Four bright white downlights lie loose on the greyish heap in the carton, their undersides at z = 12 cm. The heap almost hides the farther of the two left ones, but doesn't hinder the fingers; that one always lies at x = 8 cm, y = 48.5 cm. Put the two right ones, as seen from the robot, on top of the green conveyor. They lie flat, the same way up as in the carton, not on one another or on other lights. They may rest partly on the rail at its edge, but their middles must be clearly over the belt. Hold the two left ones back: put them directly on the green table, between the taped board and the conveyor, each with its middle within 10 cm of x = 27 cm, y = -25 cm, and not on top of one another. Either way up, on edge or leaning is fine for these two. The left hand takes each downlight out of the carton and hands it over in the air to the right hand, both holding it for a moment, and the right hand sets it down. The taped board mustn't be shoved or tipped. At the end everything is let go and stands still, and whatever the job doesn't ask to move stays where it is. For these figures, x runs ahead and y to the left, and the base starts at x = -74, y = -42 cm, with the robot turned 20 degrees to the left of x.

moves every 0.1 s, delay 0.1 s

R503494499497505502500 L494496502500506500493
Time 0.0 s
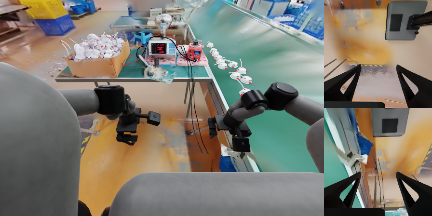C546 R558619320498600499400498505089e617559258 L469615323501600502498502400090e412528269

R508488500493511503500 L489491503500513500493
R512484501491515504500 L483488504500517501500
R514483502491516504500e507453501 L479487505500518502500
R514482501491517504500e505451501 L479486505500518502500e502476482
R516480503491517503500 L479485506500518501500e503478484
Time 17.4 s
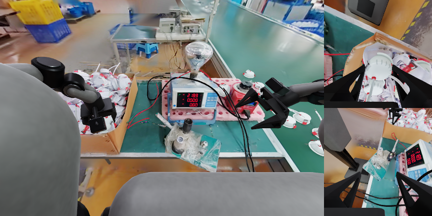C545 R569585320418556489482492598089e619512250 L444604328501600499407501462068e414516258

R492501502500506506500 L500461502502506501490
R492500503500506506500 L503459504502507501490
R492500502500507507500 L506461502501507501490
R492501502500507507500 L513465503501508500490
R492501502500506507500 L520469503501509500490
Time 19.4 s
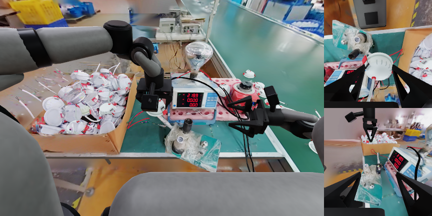C545 R559587325407521529529497596089e621518250 L496584330500600498401500511068e428518283

R491499503500506507500 L539496505502507499490
R488499504500504505500 L536499504501507500490
R484499505 L535499505501507501490e528496519
R483498506 L536499504501507501490e531493518
R483498506 L536498503501508500490
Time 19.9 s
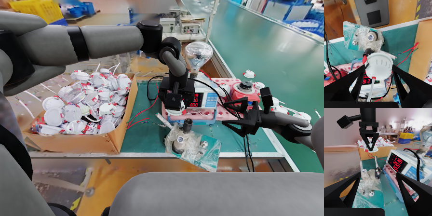C545 R553587327408514535536500593089e621522251 L516585332499600498403500523068e441519293

R489498504 L524497502501505499490
R490497504 L519498502501504500490
R491498504 L518499503501504500490e519492506
R489497504 L520498502501505500490e522490506
R492497504 L515496501501504500490
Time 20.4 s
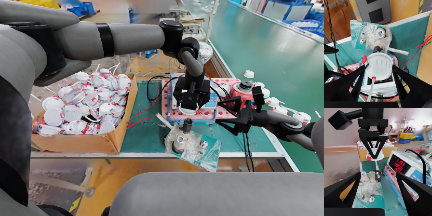C545 R549587328407514535536501593089e622525251 L527586333500600498405501530068e450519298

R494497503 L512496502501503500490
R495497502 L510498502
R495497502 L510497501501503500490
R495497503 L508498501e511492501
R495497503 L506498502e510490500
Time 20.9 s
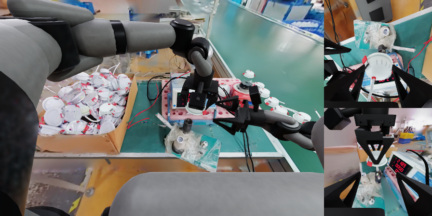C545 R548587329407514535536501593089e622526252 L532585333501600498406502533068e455518300

R496497502 L505497502
R496497502 L506497501501502500490
R496497502 L506497501
R496497502 L505497501
R497497502 L502497501
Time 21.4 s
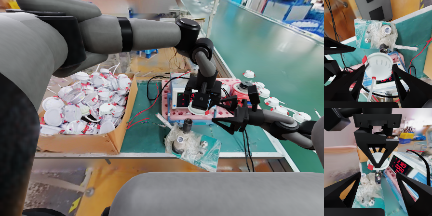C545 R547587329407514535536501593089e622526252 L535586333500600499406501534068e458516301

R498497502 L501497502
R498497502 L500497502
R498497502 L500497502
R498498501 L500497501
L500498501
hold
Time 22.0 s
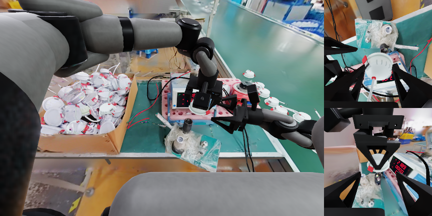C545 R546586329407513536536500593089e622527252 L535585333500600499406501534068e459516301

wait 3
R492500503
R485500506
R481499506
R485500506
R488500505
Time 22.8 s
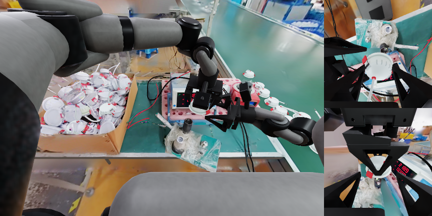C545 R540586332407513535536500593089e623531253 L535585333500600499406501535068e459516301

R491499504
R492499502
R493500502
R494500502
R495500502
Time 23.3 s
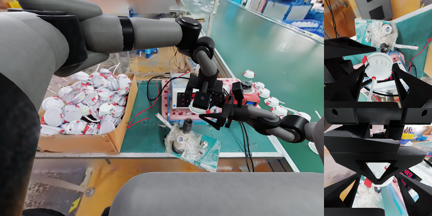C545 R536586333407513535536500593089e623534254 L535585333500600499406501535068e459516301

R495500502
R495500502
R496500502e497499504
R498499501500500500465e497496503
R501498503501500499465
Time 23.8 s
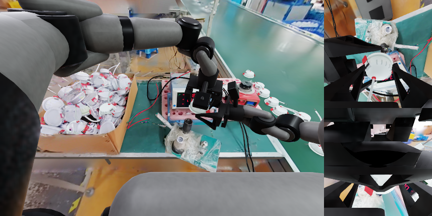C545 R534586334407514535536501593082e622536255 L535585333500600499406501535068e459516301

R501498501501500500479
R501499500501500500481
R501499500501500500481
R500499500501500500481
hold
hold
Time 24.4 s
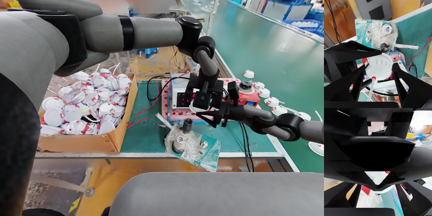C545 R534587334408514536536500593074e622535255 L535585333501600499407501536068e459516301

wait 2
L500500500500501500514
L500500500500501500513
L499500501500500500510
R500502500
R500502500
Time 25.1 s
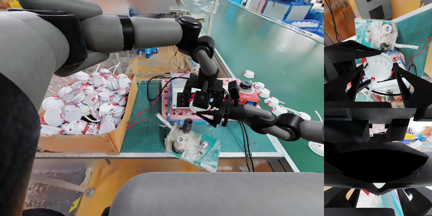C545 R534586334408513536536499593074e622535255 L535585334501600499406501535079e459515301

R500502499
L500494499
L500488499
L500480500
L498475502
R512502496 L491480504e500481492
R523504493 L484485507e497483491
R532507493498505499490 L477491507500496500500
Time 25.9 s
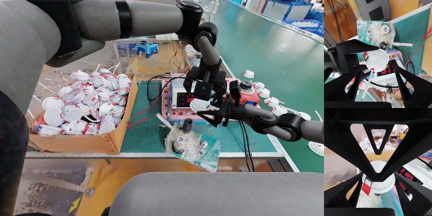C545 R537585333407512535535498593074e622532254 L532576335500600500407500536079e458510298

R537510496495511499490 L475496505500492500500
R538509498495514499490 L473500504500491500500
R538507499496514499490 L475500503499491500500
R538507498496514499490 L475500504499491499500
R538507498496514499490 L474500504500491499500
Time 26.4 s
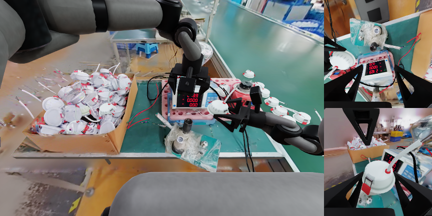C545 R554588332417516553554505584074e621523250 L519575337500600499403500524079e451506293

R539508498497514499490 L474501503500491500500
R539508499497514499490 L474501504500491500500
R539508499496514499490 L475500504500491500500
R539506498496513499490 L475500504501491500500
R540507498496514498490 L475500503500491499500
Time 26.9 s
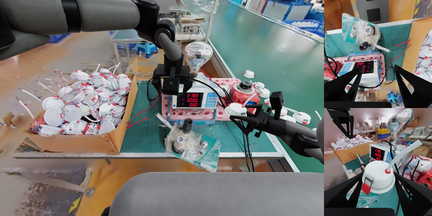C545 R572591331431520570572509568074e619516247 L506576339499600499400499509079e443505288

R540507498496514498490 L475501503500491499500
R539507498497514499490 L474501504500490500500
R540506498497514499490 L475501503500491500500
R539507497496514499490 L476500503500491499500
R539506497497514498490 L475500503500491499500
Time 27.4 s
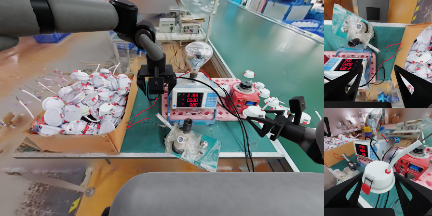C545 R590594331450526583587512548074e618512246 L493577341499600499400499495079e437504282

R539508496497514498490 L475500504500491499500
R538509496496513499490 L475500504501491499500
R538510495496514499490 L475501503500491499500
R538511494496514499490 L474502504500490500500
R537513492496514499490 L475501504500490500500
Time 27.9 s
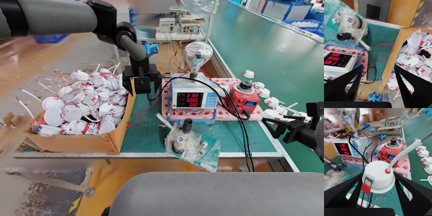C545 R608599329471532590596514526074e617511245 L481578342500600499402499481079e433503277

R537513492497514499490 L474501504500491499500
R535514492497514499490 L473501504500491499500
R535516492496514499490 L473502504500491499500
R532517491496514499490 L474503503500491499500
R533519490496514499490 L474504503500490499500
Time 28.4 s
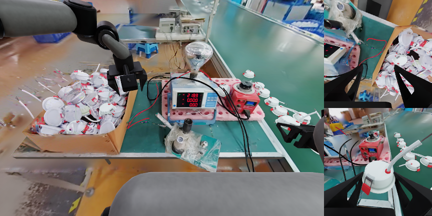C545 R625605326495537593599512500074e618513246 L469577345500600500405500467079e430503272

R532521489496514500490 L474504503499490500500
R531521488496513500490 L474504503499491500500
R529521488496513499490 L474504502500491499500
R530521488496514499490 L474505502500490499500
R529522489496514500490 L474508503500489500500
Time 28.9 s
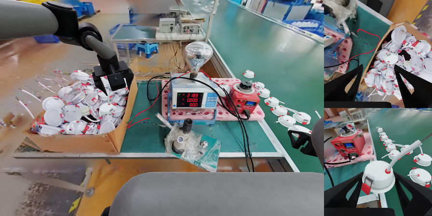C545 R639614321515543589597511478074e619518247 L457578346500600500411500455079e427504270

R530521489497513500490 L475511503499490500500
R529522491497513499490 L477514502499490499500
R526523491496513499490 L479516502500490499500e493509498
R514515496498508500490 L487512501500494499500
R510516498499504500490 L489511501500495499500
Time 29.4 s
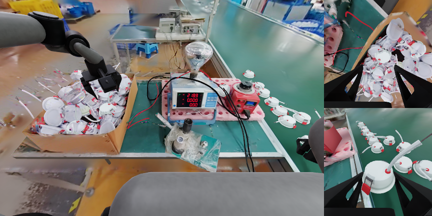C545 R653625316535548580589509456074e621526248 L445584347500600499420499440079e425506269

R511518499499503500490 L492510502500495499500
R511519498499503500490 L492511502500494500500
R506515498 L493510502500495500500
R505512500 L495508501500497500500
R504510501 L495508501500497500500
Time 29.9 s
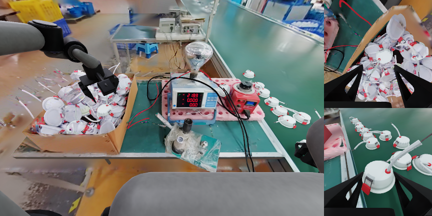C545 R656632315538548579588508453074e622532249 L442588348500600500424500436079e424508269

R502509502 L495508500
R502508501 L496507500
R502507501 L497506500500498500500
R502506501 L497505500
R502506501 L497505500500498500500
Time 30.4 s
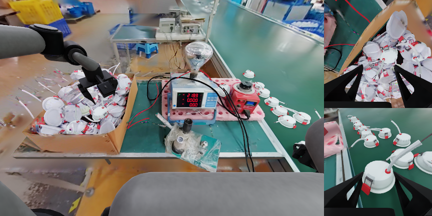C545 R657635316538548579587508452074e622536250 L441590349500600500425500434079e424508269

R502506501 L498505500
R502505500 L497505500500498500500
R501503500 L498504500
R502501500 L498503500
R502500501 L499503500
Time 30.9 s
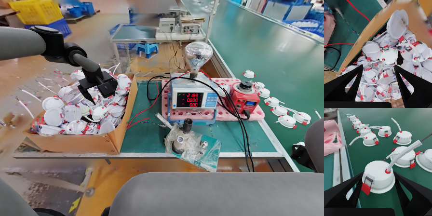C545 R657637316539548578587508452074e622538250 L441590349500600500426500433079e424509269

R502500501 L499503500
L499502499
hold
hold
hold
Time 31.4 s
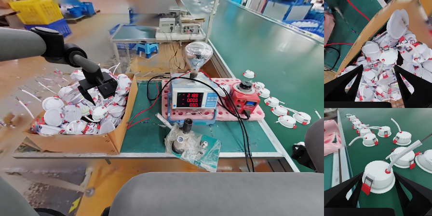C545 R657637316539548579587508452074e622538250 L441591349500600500426500432079e424509269

R500500500500500500514 L491503493500502500500
R500500500500500500513 L483507486500504500500
R500500500500500500511 L481516483499504500500
L486522486499503499500
R499491497 L495526492
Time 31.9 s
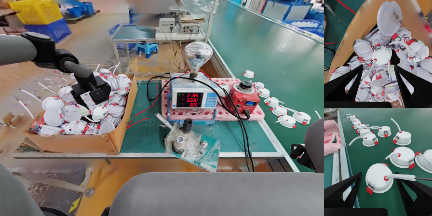C545 R657637316539548579587508452085e622536250 L433596344500600501424501435079e422510267

R497482494 L499528496
R494474494 L501522498
R495469495 L503517499
R491469498502496499500 L502507501500500500466
R487471499503491499500 L501502501500500500466
